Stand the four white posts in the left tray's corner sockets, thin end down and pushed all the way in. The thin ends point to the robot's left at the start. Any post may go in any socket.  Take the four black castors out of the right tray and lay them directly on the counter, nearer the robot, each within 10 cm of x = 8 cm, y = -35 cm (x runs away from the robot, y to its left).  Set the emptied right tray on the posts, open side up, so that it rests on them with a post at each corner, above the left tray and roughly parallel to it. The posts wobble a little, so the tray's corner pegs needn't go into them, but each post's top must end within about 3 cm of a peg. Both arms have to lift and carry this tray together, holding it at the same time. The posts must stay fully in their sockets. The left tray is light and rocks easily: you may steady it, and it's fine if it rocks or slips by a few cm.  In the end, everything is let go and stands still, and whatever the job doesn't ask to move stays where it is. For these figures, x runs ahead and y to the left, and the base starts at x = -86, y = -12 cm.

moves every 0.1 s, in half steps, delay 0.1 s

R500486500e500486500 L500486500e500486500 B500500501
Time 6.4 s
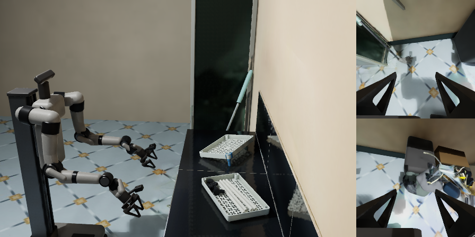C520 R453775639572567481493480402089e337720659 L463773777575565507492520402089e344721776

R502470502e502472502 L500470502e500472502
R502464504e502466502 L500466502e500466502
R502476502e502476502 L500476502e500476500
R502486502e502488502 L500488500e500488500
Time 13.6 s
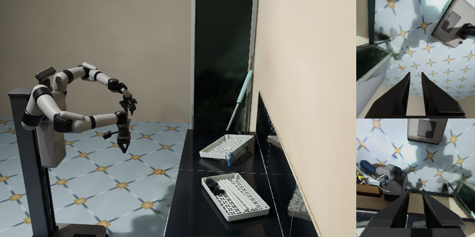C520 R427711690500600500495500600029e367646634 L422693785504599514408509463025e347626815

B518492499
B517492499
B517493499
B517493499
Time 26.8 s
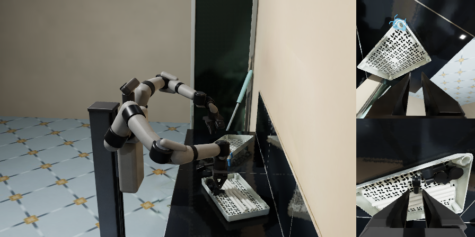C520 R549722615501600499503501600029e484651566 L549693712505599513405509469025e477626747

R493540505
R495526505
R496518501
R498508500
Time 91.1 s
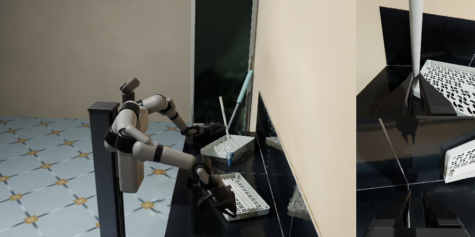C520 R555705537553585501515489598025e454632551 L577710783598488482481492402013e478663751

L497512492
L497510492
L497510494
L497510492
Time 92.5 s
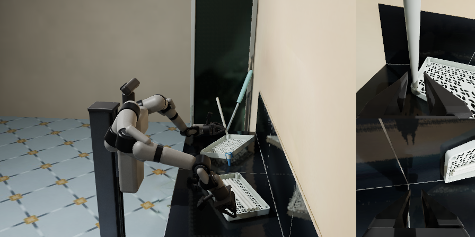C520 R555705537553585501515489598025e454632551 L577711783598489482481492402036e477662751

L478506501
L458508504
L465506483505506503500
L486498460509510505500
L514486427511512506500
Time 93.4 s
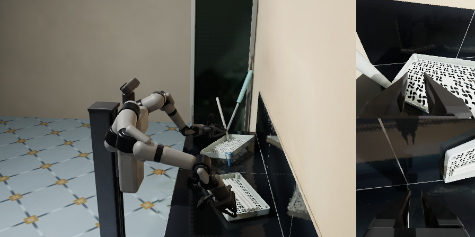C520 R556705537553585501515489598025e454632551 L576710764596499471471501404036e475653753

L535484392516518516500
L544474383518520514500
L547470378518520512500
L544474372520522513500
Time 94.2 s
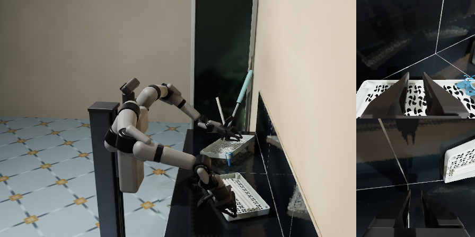C520 R556705537553585501515489598025e454632551 L592704717581531451445516418028e481641748

L523490363526526525500e537496477
L515496363526526527500
L505506362529528530500
L492512360531530532500
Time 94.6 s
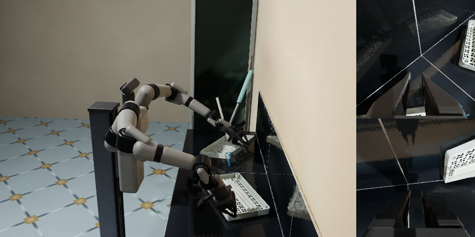C520 R556705537553585501515489598025e454632551 L596704691565554447429518432025e489640742

L482514363533528532500
L467518367537524533500
L451526370539522535500
L436528374541522533500e555500405
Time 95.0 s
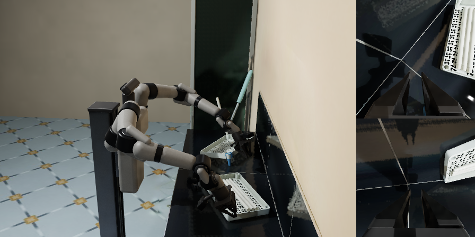C520 R556705537553585501515489598025e454632551 L591709666541579455416514448025e501638727

L428526381543518530500e550502394
L422518390544514528500
L416510395548514525500
L418502407546514522500
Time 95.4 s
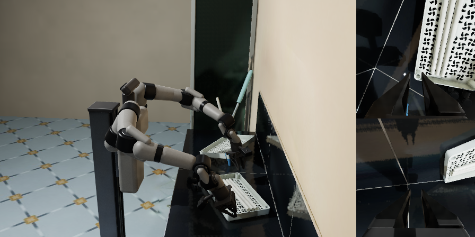C520 R556705537553585501515489598025e454632551 L577715645519596481408510461025e510638706

L422494418543512518500
L437494440538508513500
L449496455532506510500
L471514478517504506500
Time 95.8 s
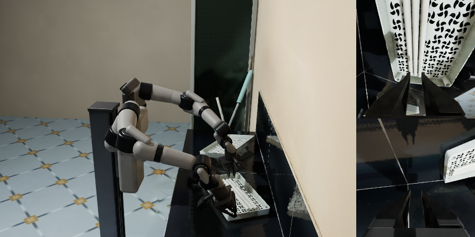C520 R556705537553585501515489598025e454632551 L563716630507599508405509470025e511635682

L490530497507502503500
L504524512e499504492
L504514512e497498494
hold
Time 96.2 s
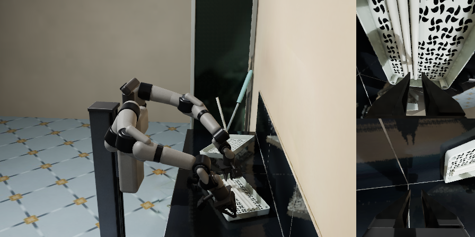C520 R555705537553585501515489598025e454632551 L561721630505599514404508472025e510636675

L501492494
L499494496
L499494496
L502494498
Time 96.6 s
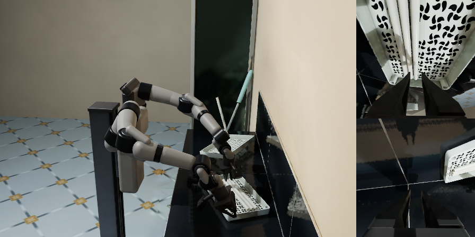C520 R555705537553585501515489598025e454632551 L561720630505599514404509472025e510636675

L502494498
L500494498
L500496498
L500496498
L500496498
L500496498
L500496498
L500496498
L500496498
L500496498
L500496498
L500496498
L500496498
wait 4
L497516496
L497534490
L499544494
L498544500
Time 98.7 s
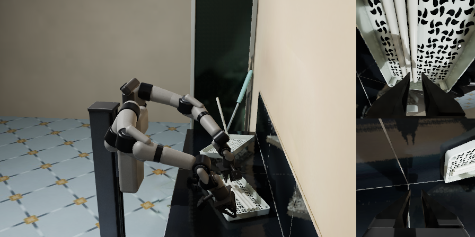C520 R555705537553585501515489598025e454632551 L561723628505599513404509472025e510638673

L503532504
L503524504
L501516504
L496512503e495494493
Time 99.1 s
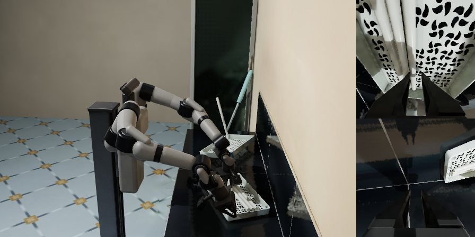C520 R555705537553585501515489598025e454632551 L561728628506599513404509472025e511641672

L488508500e495490495
L486500498
L482500499
L480500501
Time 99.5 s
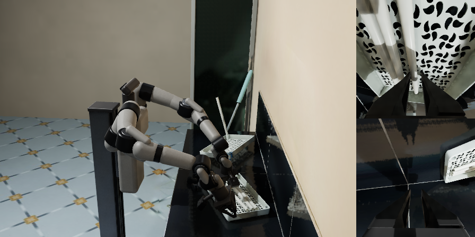C520 R555705537553585501515489598025e454632551 L558730626506599513404509473025e510641672

L491486509
L497474508
L508480511502496500509e491472491
L513490508500496500509e490478485
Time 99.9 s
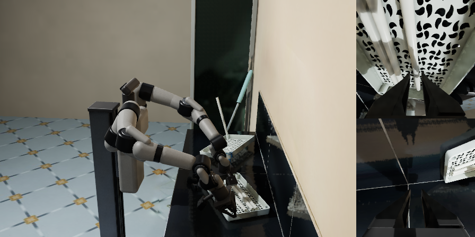C520 R555705537553585501515489598025e454632551 L556727626506599513404509473027e510640673

L512510510502498500506
L503520506
L499522504
L497520505
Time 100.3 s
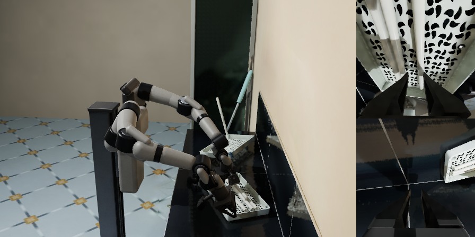C520 R555705537553585501515489598025e454632551 L558727627506599513405510471033e509638671

L499512506
L501506506
L501506506500500500467
L501506506500500500467
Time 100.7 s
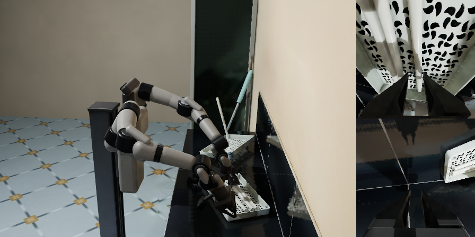C520 R555705537553585501515489598025e454632551 L558729626506599513405509471026e509639671

L501504506500500500481
L501504506500500500488
L501504506500500500488
L501504506500500500488
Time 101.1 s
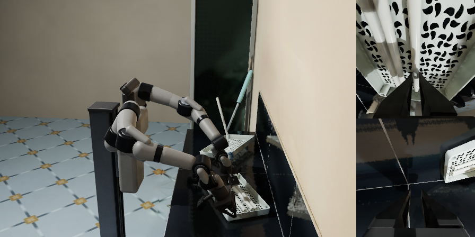C520 R555705537553585501515489598025e454632551 L558729626506599513405509472014e509639671

L501492506
L501480506
L501456506e490462497
L503432506e485448496
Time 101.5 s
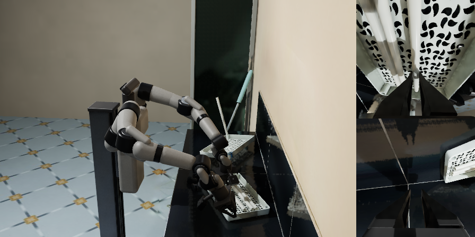C520 R555705537553585501515489598025e454632551 L557727627505599512404509472013e509637672

L507450503
L503482504
L497502508
L497504510
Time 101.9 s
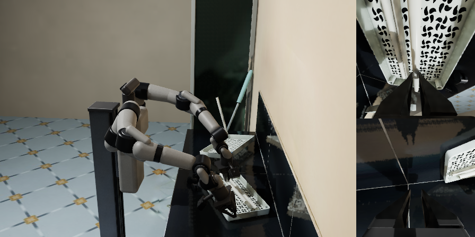C520 R555705537553585501515489598025e454632551 L558719626507599512404510472013e507631672

L497504510
L497504508
L497504508
L495504509
L497504508
L497504508
L497504508
L497504510
L497504510
L497504508
L497504508
L497504508
L497504508
L497504508
L497502508
L497502508
L499502508
L497502508
L497502508
L499502508
L499502508
L512498502486500498490
L526492498469502494490
L543482504458504488490
L545478516456504486490
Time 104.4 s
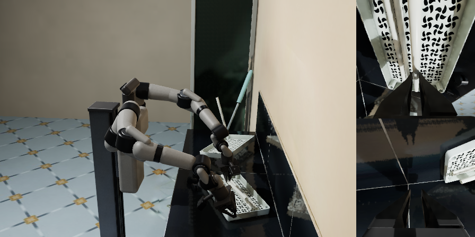C520 R555705537553585501515489598025e454632551 L560718624509600497404508474013e509630680

L540470526454506487490
L540464539451508485490
L537454563455510482490
L532448582459510482490
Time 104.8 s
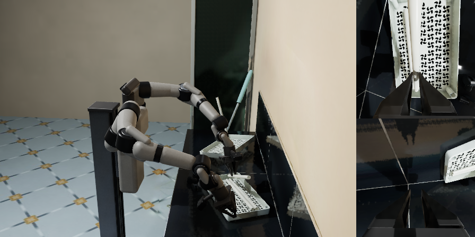C520 R555705537553585501515489598025e454632551 L567711627517591462403510479013e507628702

L523446604463512483490
L519444618467512485490e437494620
L513452631472508486490e431502611
L507458634470504488490
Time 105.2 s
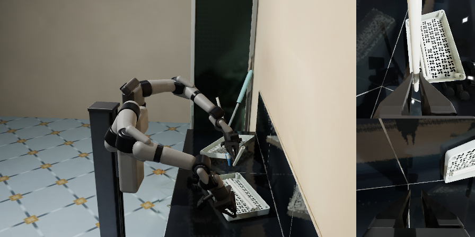C520 R555705537553585501515489598025e454632551 L572699646523575438403517485013e497626726

L497468634469502492490
L493472634465500495490
L484480628461496498490
L480486626460494500490
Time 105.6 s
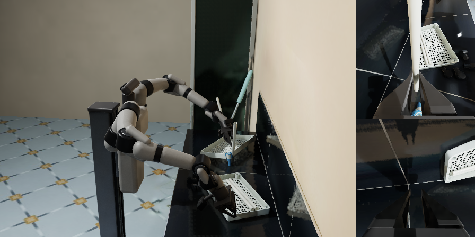C520 R555705537553585501515489598025e454632551 L571690670525555420403520484013e484627741

L480500598468494503490
L486508573476494503490
L491516536486500502490
L498524516
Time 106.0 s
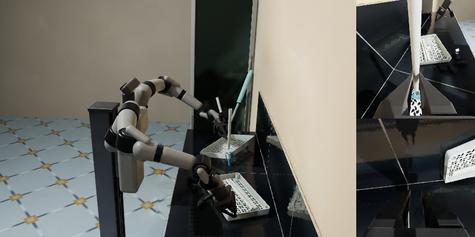C520 R556705537553585501515489598025e454632551 L567690688527538412404515477013e478630747

L501516506
L498504498
hold
hold
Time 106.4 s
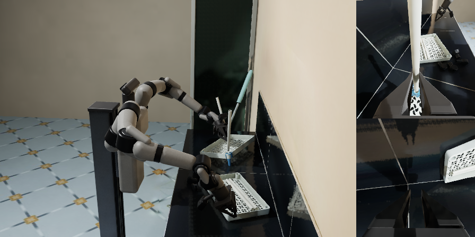C520 R556705537553585501515489598025e454632551 L568693689527537411404514476013e478632747

hold
L498506502
L498514502
L498518502
L501518504
L503518506
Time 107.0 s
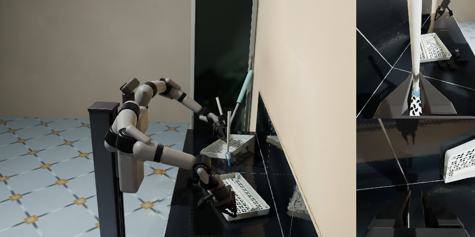C520 R556705537553585501515489598025e454632551 L567695689527537411404514477013e479633747

L501514506
L501512504
L503510504
L502512502
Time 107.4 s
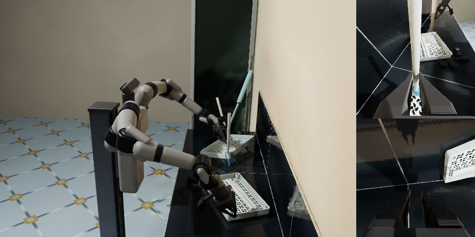C520 R556705537553585501515489598025e454632551 L568697690527537411404515477013e480635747

L502514498
L502514498
L502510498498498500490
L500512502490500497490
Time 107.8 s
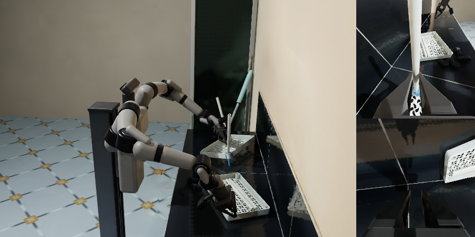C520 R556705537553585501515489598025e454632551 L568698689526536411404515478013e481636747

L501510506481500497490
L496514515475502497490
L492516517471504498490
L490520518471504496490
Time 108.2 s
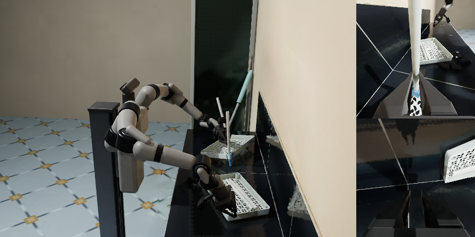C520 R556705537553585501515489598025e454632551 L568698691526522406404516477013e483642747

L492520515475504495490
L493520511482502499490
L495518509484502500490
L495518509484502498490
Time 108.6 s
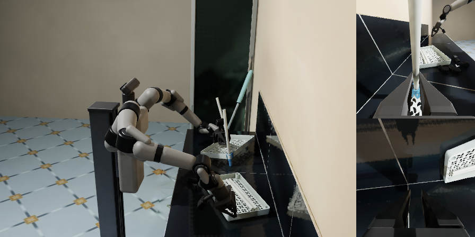C520 R556705537553585501515489598025e454632551 L567700694524505403404516477013e485651747

L495518509483502496490
L495518507486502498490
L494516503492502501490
L496514503
